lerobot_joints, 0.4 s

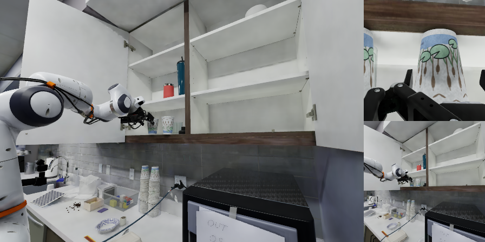R joints -9 -12 26 -99 -11 146 19, 648 211 735, 83 10 -54, -11 99 0, 88. Camera -60 -552 634, 82 56 12, 57 -82 -1
{"j1.pos": -8.5, "j2.pos": -12.3, "j3.pos": 26.1, "j4.pos": -98.6, "j5.pos": -11.1, "j6.pos": 146.0, "j7.pos": 19.3, "grip.pos": 100}

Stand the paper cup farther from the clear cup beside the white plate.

{"j1.pos": -10.1, "j2.pos": -7.8, "j3.pos": 28.3, "j4.pos": -93.8, "j5.pos": -16.7, "j6.pos": 145.4, "j7.pos": 23.0, "grip.pos": 100}
